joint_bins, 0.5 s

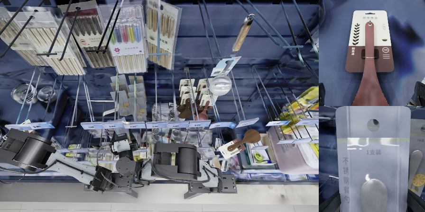R joints 85 120 47 74 71 -3, 193 166 959, 97 24 0, 24 -97 6, 62. L joints 75 117 53 21 25 21, 187 659 831, 57 52 -63, 68 -73 1, 93. Camera -102 -6 1707, 49 1 -87, 1 -100 -1

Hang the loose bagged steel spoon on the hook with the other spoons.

127 128 129 128 127 128 149 128 128 128 128 128 128 243
